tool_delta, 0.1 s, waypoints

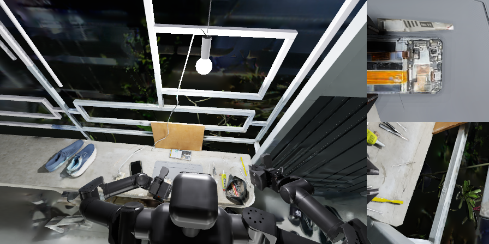R 429 992 416, -20 71 67, 96 0 28, 17. L -154 1194 330, 7 98 16, 92 0 -40, 77. Camera 1199, 0 79 62, 100 0 0

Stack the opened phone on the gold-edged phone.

R500500500500500500501 L501499488500499501484
